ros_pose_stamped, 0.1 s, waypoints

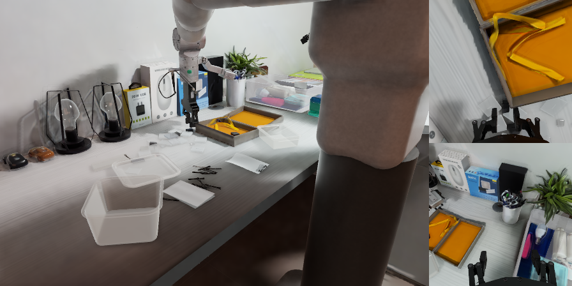R 366 -434 280, 77 30 -56, 39 -92 4, 70. L 536 -35 39, 8 -6 -99, -94 34 -10, 26. Camera -161 605 361, 62 -68 -39, -73 -68 0
right_pose: {position: {x: 0.3658, y: -0.4336, z: 0.2798}, orientation: {x: -0.863, y: -0.183, z: -0.464, w: 0.074}}
right_gripper: {position: 0.0700}
left_pose: {position: {x: 0.5361, y: -0.0350, z: 0.0386}, orientation: {x: -0.572, y: 0.818, z: -0.049, w: 0.014}}
left_gripper: {position: 0.0256}

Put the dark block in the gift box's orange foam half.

left_pose: {position: {x: 0.5361, y: -0.0351, z: 0.0297}, orientation: {x: -0.583, y: 0.811, z: -0.053, w: 0.019}}
left_gripper: {position: 0.0246}
